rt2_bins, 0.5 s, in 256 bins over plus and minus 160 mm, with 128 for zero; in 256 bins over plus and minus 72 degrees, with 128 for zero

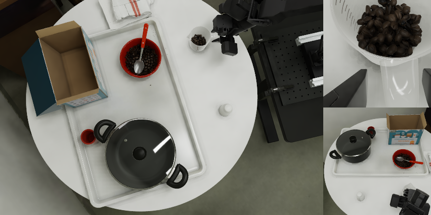R 375 -167 79, 55 -11 -83, -20 -98 0, 35. Camera 663 213 1138, -3 -15 -99, -97 23 -1

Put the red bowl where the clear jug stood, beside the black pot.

0 159 140 163 150 126 91 123
